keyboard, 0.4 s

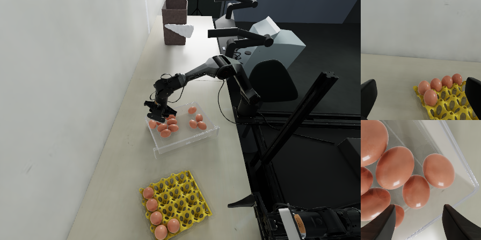R -106 647 607, -15 96 22, -94 -21 27, 49. L 149 512 83, -99 12 -3, -4 -5 100, 98. Camera 736, 0 75 67, 100 0 0

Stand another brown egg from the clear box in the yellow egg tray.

R> d1 f19 w4 k2 j1 x1
